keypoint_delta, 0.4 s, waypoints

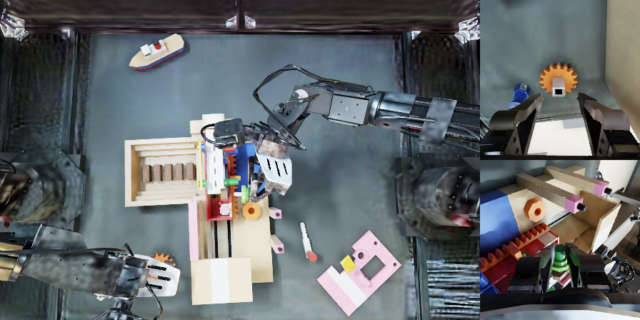R 29 549 5, -37 64 -67, 4 -71 -70, 13. L -181 613 -160, -2 97 -26, 99 -2 -15, 47. Camera 699, 0 99 12, 100 0 0

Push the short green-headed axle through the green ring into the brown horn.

R494498496499490491499508509 L499500500502501499493500500
